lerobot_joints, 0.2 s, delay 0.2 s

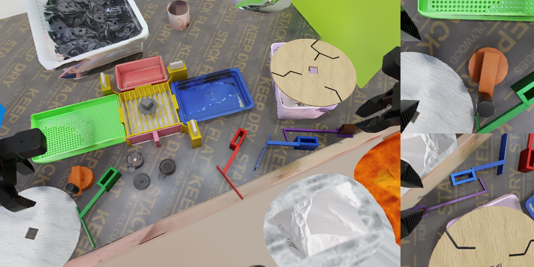R joints -93 -106 91 -124 -35 50 61, 333 -464 128, 22 26 -94, 77 -64 0, 31. L joints -117 55 -134 -95 27 28 -65, 468 352 57, -8 -3 -100, -100 1 8, 79. Camera 169 21 705, 41 -15 -90, -34 -94 0
{"right_j1.pos": -92.9, "right_j2.pos": -106.4, "right_j3.pos": 90.8, "right_j4.pos": -123.6, "right_j5.pos": -34.8, "right_j6.pos": 50.4, "right_j7.pos": 60.9, "right_grip.pos": 33, "left_j1.pos": -117.4, "left_j2.pos": 55.1, "left_j3.pos": -134.0, "left_j4.pos": -94.6, "left_j5.pos": 27.3, "left_j6.pos": 27.6, "left_j7.pos": -64.9, "left_grip.pos": 84}

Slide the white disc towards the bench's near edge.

{"right_j1.pos": -92.9, "right_j2.pos": -106.4, "right_j3.pos": 90.8, "right_j4.pos": -123.6, "right_j5.pos": -34.8, "right_j6.pos": 50.4, "right_j7.pos": 60.9, "right_grip.pos": 34, "left_j1.pos": -114.4, "left_j2.pos": 54.5, "left_j3.pos": -136.2, "left_j4.pos": -88.5, "left_j5.pos": 23.5, "left_j6.pos": 18.1, "left_j7.pos": -66.1, "left_grip.pos": 85}
